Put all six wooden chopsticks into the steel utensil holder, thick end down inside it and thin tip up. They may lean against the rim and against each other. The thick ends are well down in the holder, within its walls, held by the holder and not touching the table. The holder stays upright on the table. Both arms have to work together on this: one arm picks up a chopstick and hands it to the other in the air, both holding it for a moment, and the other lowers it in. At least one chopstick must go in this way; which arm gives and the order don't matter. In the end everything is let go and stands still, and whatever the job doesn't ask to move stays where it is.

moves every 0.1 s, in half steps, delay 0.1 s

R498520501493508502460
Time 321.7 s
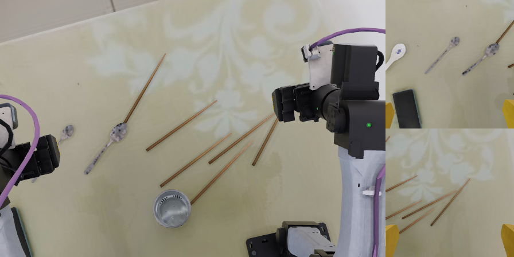C574 R554691320490587548598499521093 L417693292488590542597502523093

R493540504486518505460
R490568506479530509460
R485580510475538510472
R484586514472544511483
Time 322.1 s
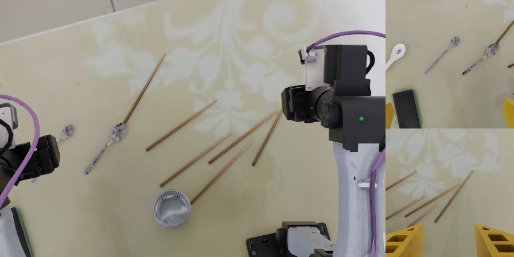C574 R552698319491591541599504513037 L417693292488590542597502523093

R485584517475548510500
R485586517475550510500
R486586515475550510500
R486586515475550510500
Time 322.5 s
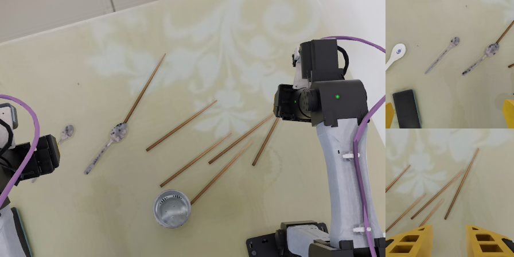C574 R549712320493596527599510491027 L417693292488590542597502523093

R484588512475550510500
R487560509482536505500
R486560506481536507500
R481566507479538509500
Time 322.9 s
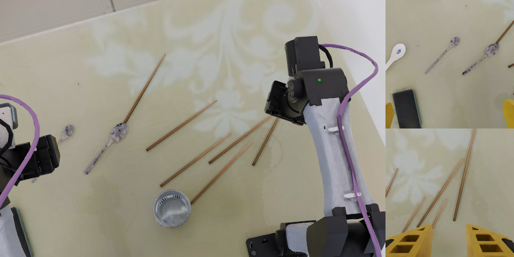C574 R547725322494599515595511469027 L417693292488590542597502523093

R483558502481530507500
R479568500477532508500
R475570499476534510500
R478556498481528509500
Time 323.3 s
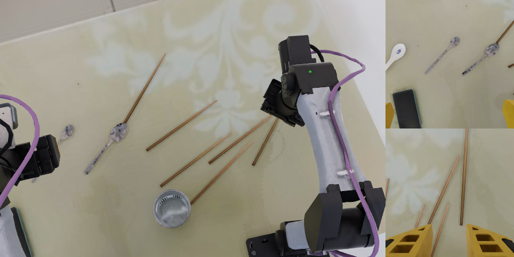C574 R546735324493600506587509451027 L417693292488590542597502523093

R476566496476530512500
R474566497476534512500
R476558496478528511500
R479560492476528510500
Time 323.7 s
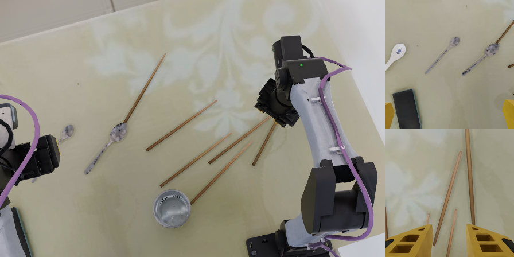C574 R544744325489599499580508440027 L417693292488590542597502523093

R481552493479526509500
R483550493479524509500
R484546489479522507500
R487534488484518506500
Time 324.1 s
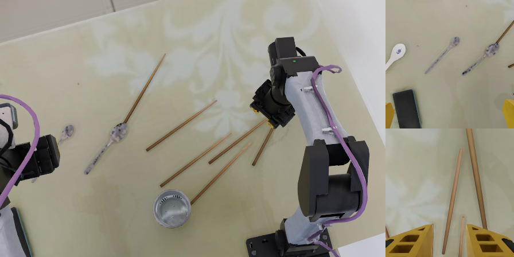C574 R542752326485599493572506431027 L417693292488590542597502523093

R489526487486516506500
R492524485486514506500
R492526485484512504500
R492528483482512503500
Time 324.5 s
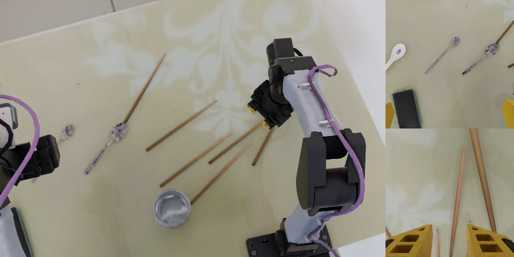C574 R540755327483598492568506427027 L417693292488590542597502523093

R493528481482512503500
R492526483482512503500
R495520482484510504500
R495514482487508503500
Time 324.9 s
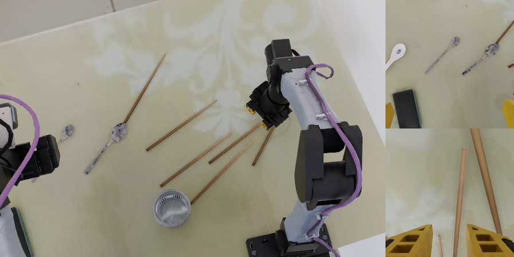C574 R540758327482598489565504424027 L417693292488590542597502523093

R497508482489506503500
R497506481489504503500
R497506481489504503500
R499506481489504501500
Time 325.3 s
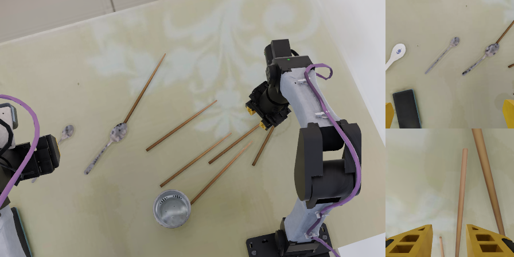C574 R539758327480597489564504423027 L417693292488590542597502523093

R499506481489504501500
R501506482489502501500
R502504484492502500500
R502500486494500500500
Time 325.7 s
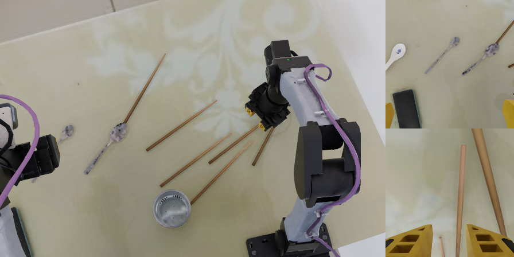C574 R539759327480597487563503422027 L417693292488590542597502523093

R501498488
R502498492
R501498496
hold
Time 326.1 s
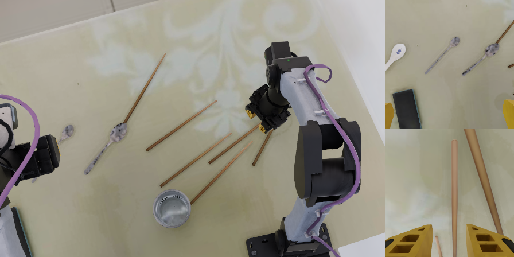C574 R539759325479597485562501422027 L417693292488590542597502523093

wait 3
R496502501
R492506500
R488508499
R489512501
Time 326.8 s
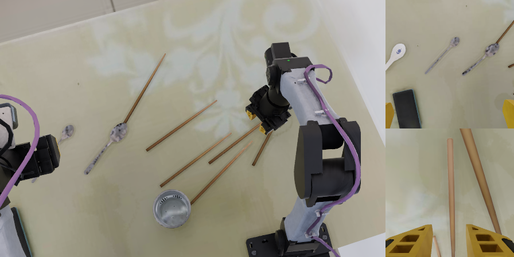C574 R539760324480596483562500422027 L417693292488590542597502523093

R492516506
R491518510
R489520516506500500500
R489522518506500500500
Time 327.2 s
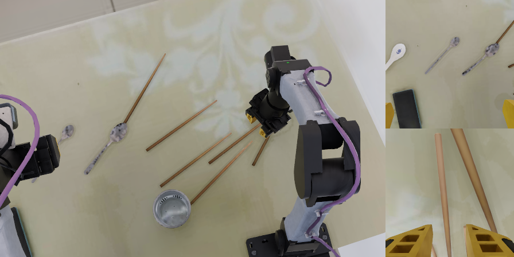C574 R539761323480596482562498422027 L417693292488590542597502523093

R491522518508500500500
R491522516508500500500
R489522516508498500500
R491522518508498500500
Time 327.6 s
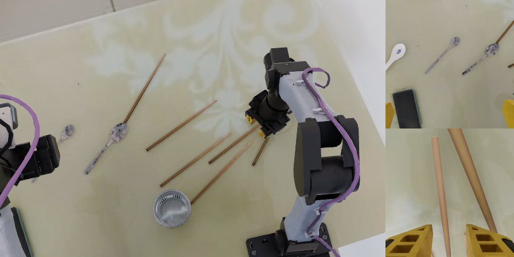C574 R539763322480596482562498422027 L417693292488590542597502523093

R490522520508498500500
R491522518508498500500
R491522518508500500500
R500500500500500500500
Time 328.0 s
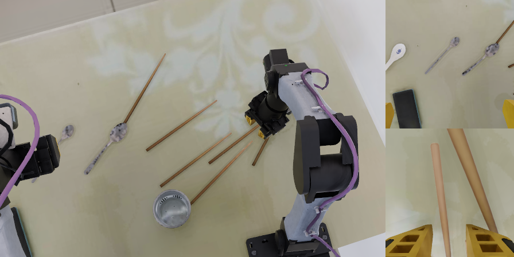C574 R539765323480596482562498422027 L417693292488590542597502523093

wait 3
R498500499500500500495
R498500499500498500495
R498500499500498500495
R498500499500500500495
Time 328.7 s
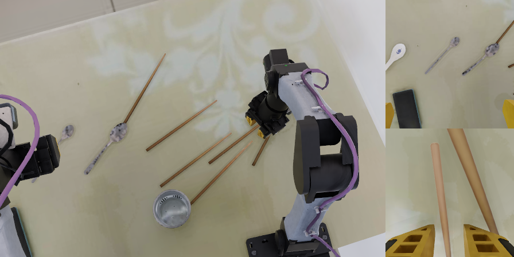C574 R539765323480596482562498422022 L417693292488590542597502523093

R498500501500500500495
R498500499500500500495
R499500502500500500495
R500500500500500500495
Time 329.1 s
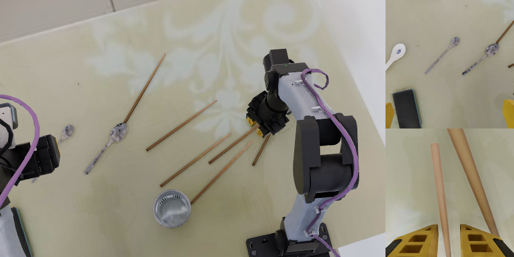C574 R539765323480596482562498422015 L417693292488590542597502523093

R500500500500500500495
R500500500500500500495
R500500500500500500495
R500500500500500500495
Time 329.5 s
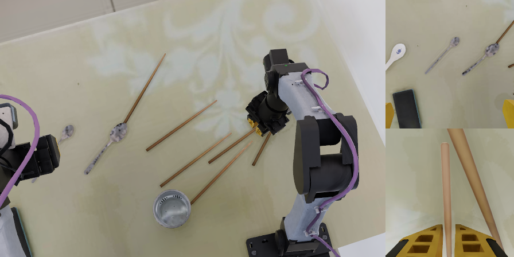C574 R539765323480596482562498422006 L417693292488590542597502523093

hold
hold
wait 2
R500500500500500500508
hold
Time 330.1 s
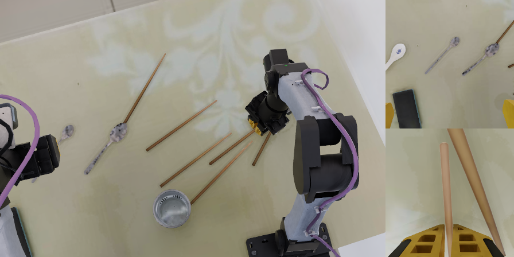C574 R539765323480596482562498422004 L417693292488590542597502523093

hold
hold
R500494500500500500490
R500484500
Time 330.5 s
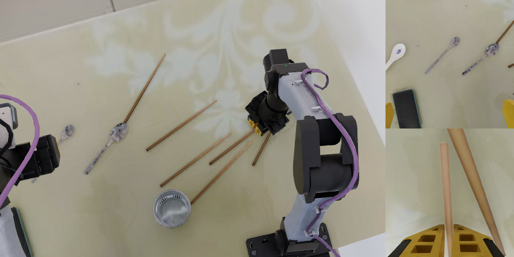C574 R539765323480596482562498422004 L417693292488590542597502523093

R500466500
R499446502
R491418502512492503497
R483396502521484506497
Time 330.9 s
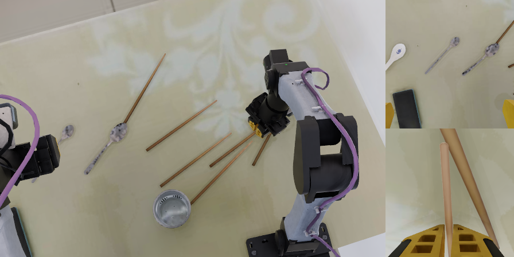C574 R539762321480595478562495422004 L417693292488590542597502523093

R470376490532474511497
R457366482537464515497
R447370473539460515497
R445380466537458515497
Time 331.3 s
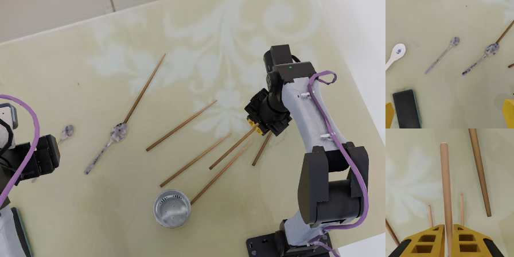C574 R536747318478597489570508429004 L417693292488590542597502523093

R442392463538458513497
R442398463540458513497
R441402465542460514497
R441406467544460514497
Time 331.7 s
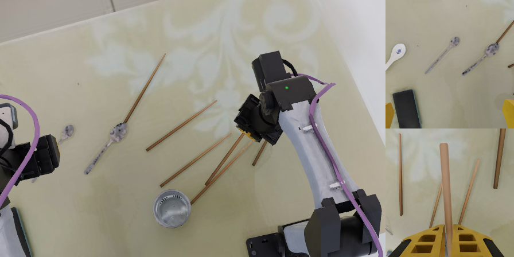C574 R527732311473596500582523447004 L417693292488590542597502523093

R441412467544462514497
R440416469546462515497
R442420471548462515497
R443422474548464515497
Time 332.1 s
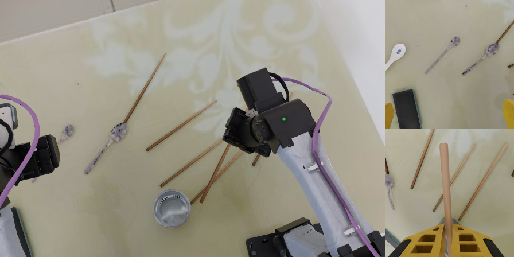C574 R518721304467594511588535469004 L417693292488590542597502523093

R446426479550464514497
R447430483552466514497
R445430489556466515497
R444430493560468517497
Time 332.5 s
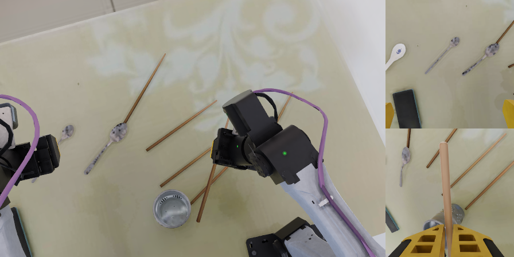C574 R511713294459590516590543492004 L417693292488590542597502523093

R445432497559468518497
R444432499561470521497
R446430502563470521497
R444428501562470523497
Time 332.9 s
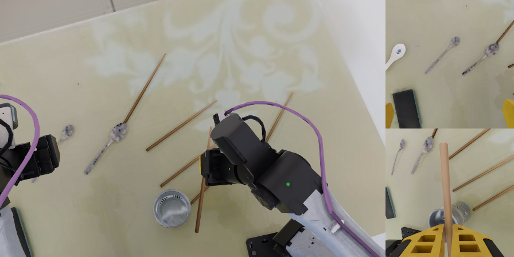C574 R504708287451583524587545521004 L417693292488590542597502523093

R443426503563470526497
R443426503563470528497
R444426501562470530497
R444424501562470530497
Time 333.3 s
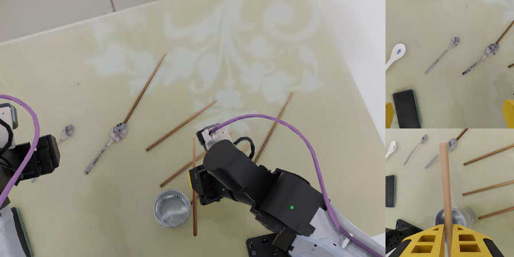C574 R499706283443577529580543542004 L417693292488590542597502523093

R446422500562470532497
R447420498561468534497
R449420498561470535497
R451420499559472535497
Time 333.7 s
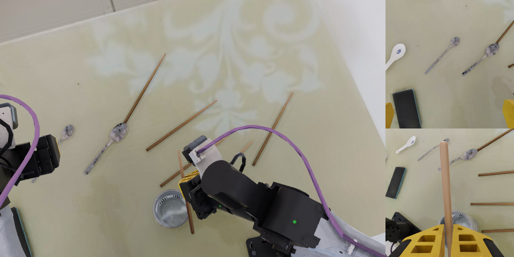C574 R494704279434568531568537564004 L417693292488590542597502523093

R458422503551478535497
R462422504547482534497
R463422504542484535497
R465424501540482534497
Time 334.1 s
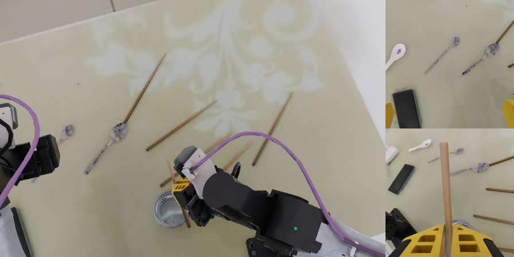C574 R490703276427561531556528578004 L417693292488590542597502523093

R468424502538484533497
R469424500538484533497
R468424495538482533497
R472426496533484532497
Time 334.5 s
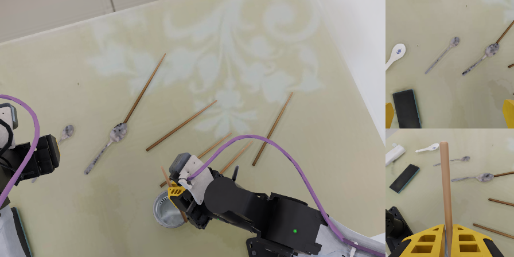C574 R488703275423556530549521585004 L417693292488590542597502523093

R475428499526490532497
R479428502521494531497
R481430503519496530497
R482430503517496530497
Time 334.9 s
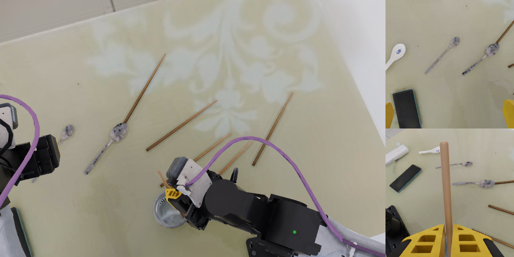C574 R487702275421553530545517588004 L417693292488590542597502523093

R483432502515496529497
R483438502513498527497
R485448502510498524497
R486460505507500519497
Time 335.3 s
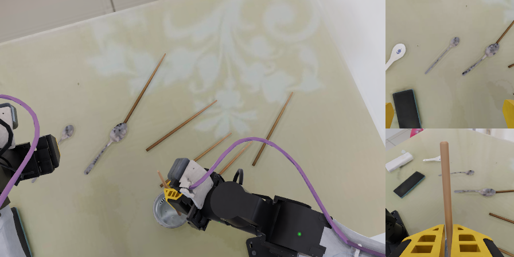C574 R486698275417547531542516589004 L417693292488590542597502523093

R490472506505500514497
R493482504502502509497
R497492503
hold
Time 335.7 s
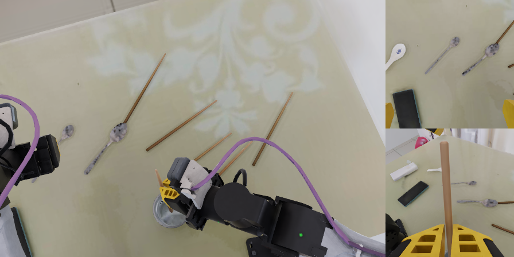C574 R485694275414540532541516590004 L417693292488590542597502523093

hold
hold
R502504501
hold
R502504501
R502504501
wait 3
R502532501
R502562499501500496497
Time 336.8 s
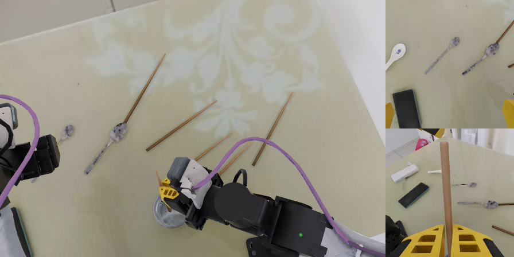C574 R485694275414540532541516590004 L417693292488590542597502523093

R502560499
R498554499
R494548500504500507497
R494556498504500509497
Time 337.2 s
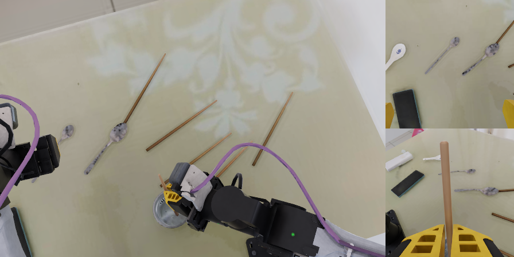C574 R486707275416545531541516590004 L417693292488590542597502523093

R494554498504500507497
R492538500506500510497
R491524502505502512497
R491514504505502512497
